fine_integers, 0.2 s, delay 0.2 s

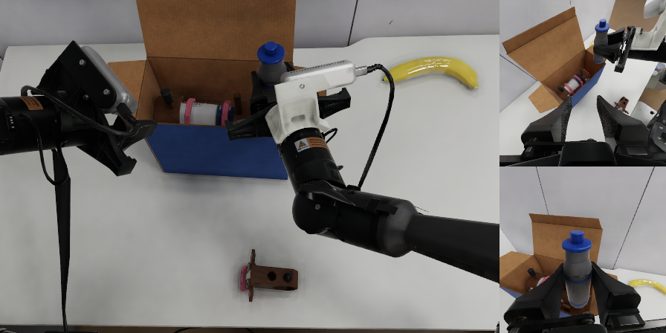R 364 -19 291, 94 27 -21, 28 -96 0, 40. L 286 156 329, 46 -54 -71, -76 -65 1, 44. Camera -11 -21 851, 40 5 -92, 1 -100 -5
36429,-1867,29120,-22950,-3263,-18457,3991,28645,15577,32945,24008,-10949,9894,4404

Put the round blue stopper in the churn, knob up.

36487,-1963,28190,-22835,-3578,-18943,2922,28657,15585,32964,24010,-10948,9924,4488
